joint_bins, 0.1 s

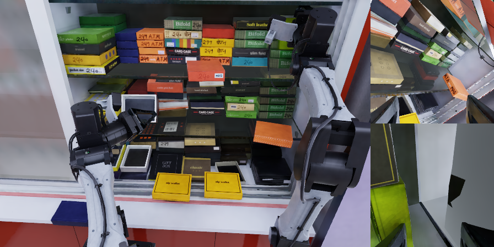R joints -7 81 95 11 -3 -88, 420 -268 602, 91 -4 42, -42 2 91, 49. L joints 28 23 37 -12 66 -45, 200 164 342, 79 -61 1, -44 -56 71, 59. Camera -383 -9 664, 87 9 -49, 11 -99 0

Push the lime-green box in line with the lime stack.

127 121 121 126 127 128 131 128 128 128 128 128 128 155
